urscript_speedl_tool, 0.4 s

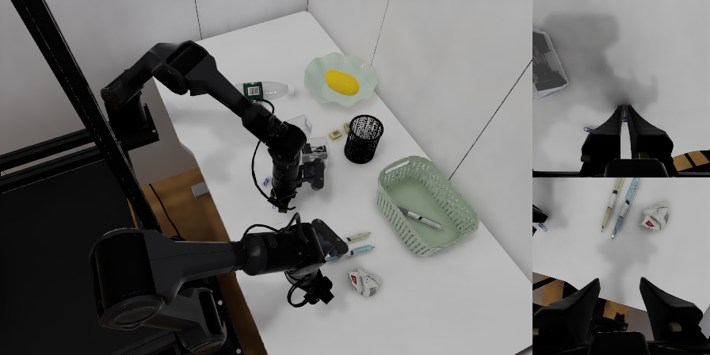R 67 775 267, 9 99 15, 66 5 -75, 64. L 39 866 499, 0 100 0, -8 0 -100, 7. Camera 883, -1 84 54, 100 1 0

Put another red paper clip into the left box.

speedl(in_tool([0.000, 0.000, 0.000, 0.00, 0.00, 0.00]), a=5) # right
rq_move(92) # right
speedl(in_tool([-0.028, -0.135, -0.085, -0.02, 0.05, -0.43]), a=5) # left
rq_move(252) # left
